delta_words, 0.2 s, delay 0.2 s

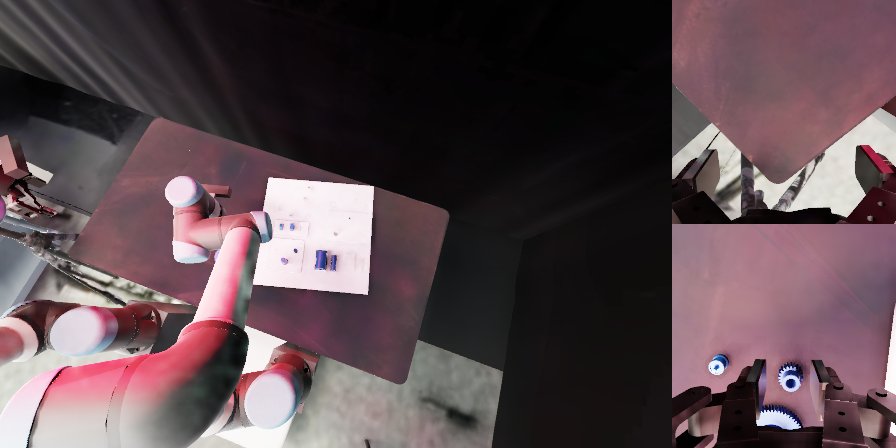R -351 907 276, 0 100 0, 100 0 -9, 29. L -723 679 281, 0 100 0, 51 0 -86, 85. Camera 976, 0 95 30, 100 0 0

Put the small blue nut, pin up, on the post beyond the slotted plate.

R left 62 down 10 near 6 tipaway 0 open 1 L right 0
